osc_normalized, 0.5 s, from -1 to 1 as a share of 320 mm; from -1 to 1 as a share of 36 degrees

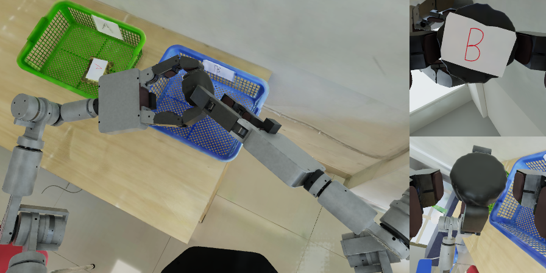R 591 72 999, 64 73 -23, 23 -47 -85, 101. L 619 104 987, 9 -94 34, 97 15 16, 85. Camera 273 26 1712, 30 7 -95, 10 -99 -4

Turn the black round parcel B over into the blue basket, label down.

[0.037, 0.045, -0.019, 0.000, 0.000, 0.000, -0.99, 0.000, 0.000, 0.000, 0.000, 0.000, 0.000, -0.27]
